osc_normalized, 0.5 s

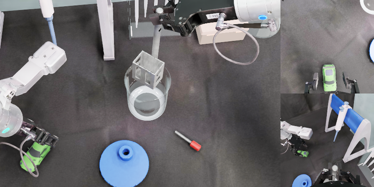R 557 -37 288, 29 82 -50, 92 -38 -9, 12. L 454 206 70, 21 -16 -97, -60 -80 0, 57. Camera 167 24 784, 45 -3 -89, -8 -100 0

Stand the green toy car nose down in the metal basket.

[0.000, 0.000, 0.000, 0.000, 0.000, 0.000, 1.00, -0.077, 0.054, -0.003, 0.003, -0.008, 0.022, -0.66]
